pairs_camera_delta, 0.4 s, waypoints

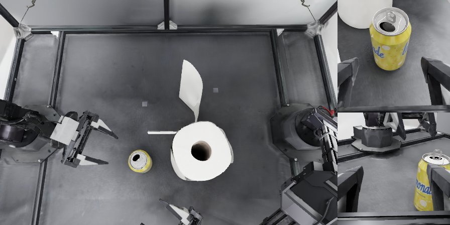R -40 266 588, -79 -61 11, 61 -77 15, 69. L -170 105 646, 81 41 42, -31 91 -29, 69. Camera 799, 0 -28 -96

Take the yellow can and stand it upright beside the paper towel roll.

R: position x=+0 y=+0 z=+0 rotation rx=+0.0 ry=-0.1 rz=+0.0 grip=+1 | L: position x=+2 y=+0 z=-6 rotation rx=+1.5 ry=+1.3 rz=+0.8 grip=+1
